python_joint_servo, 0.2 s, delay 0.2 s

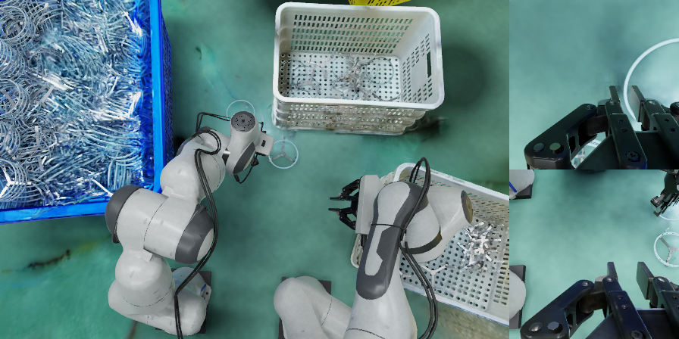R joints -26 -37 -9 -152 29 94 53, 290 -243 314, 6 64 -76, 100 -8 1, 27. L joints -13 23 -7 -131 2 152 37, 489 23 25, -3 0 -100, 87 49 -3, 18. Camera 162 -52 1317, 21 4 -98, 7 -100 -2
right.servo_j([-0.449, -0.637, -0.162, -2.662, 0.505, 1.647, 0.918])
right.gripper.move(0.027)
left.servo_j([-0.227, 0.404, -0.125, -2.286, 0.043, 2.656, 0.651])
left.gripper.move(0.018)

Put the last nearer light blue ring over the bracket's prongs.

right.gripper.move(0.026)
left.servo_j([-0.245, 0.405, -0.105, -2.294, 0.070, 2.689, 0.623])
